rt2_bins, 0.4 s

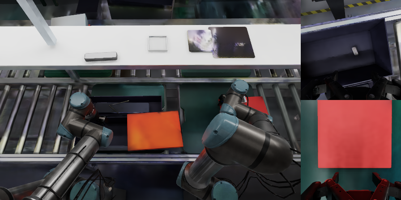R 469 -413 37, 0 0 -100, -100 -5 0, 86. L 370 321 129, 6 3 -100, 20 98 4, 87. Camera -6 0 1153, 45 2 -89, 1 -100 -2

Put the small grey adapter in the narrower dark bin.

0 128 128 128 128 128 128 4 111 136 110 125 133 157 0
